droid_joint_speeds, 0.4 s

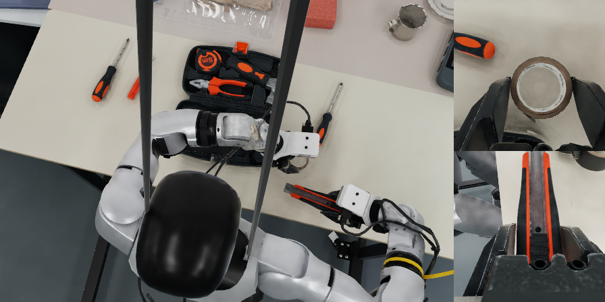R joints 26 -79 -5 5 36 -24 74, 157 -230 66, 9 71 -70, 99 -14 -1, 37. L joints -77 9 -62 7 -59 62 -7, 237 -147 72, 6 -60 -79, -99 -11 0, 46. Camera -43 -55 991, 27 7 -96, 23 -97 0

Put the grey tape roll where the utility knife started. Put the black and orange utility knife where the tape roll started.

[-0.07, 0.06, -0.08, 0.63, 0.18, -0.15, 0.30, 0.73, 0.39, 0.49, 0.41, -0.62, -0.39, 0.38, 0.62, 0.60]
